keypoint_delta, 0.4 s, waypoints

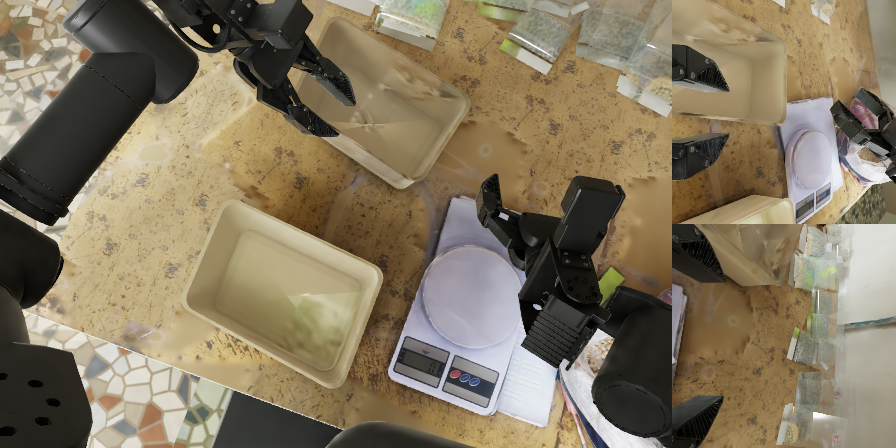R 275 708 240, 14 58 80, 98 3 -19, 108. L 3 690 330, 66 69 -30, -47 7 -88, 47. Camera 845, 0 97 25, 100 0 0

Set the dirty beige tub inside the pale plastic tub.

R499500499500500501500501501 L509494488485513506491508491
